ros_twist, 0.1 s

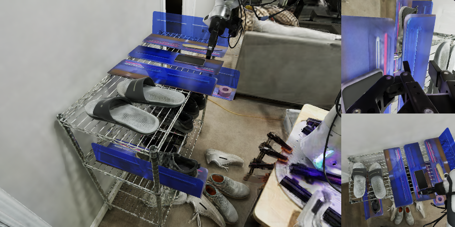R 547 -139 219, -13 74 -66, -23 63 74, 31. Camera 232 658 641, 40 -60 -69, -83 -55 0

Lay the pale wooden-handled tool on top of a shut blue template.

twist: {linear: {x: 0.204, y: -0.183, z: -0.022}, angular: {x: -0.71, y: -0.50, z: -0.12}}
gripper: {position: 0.045}
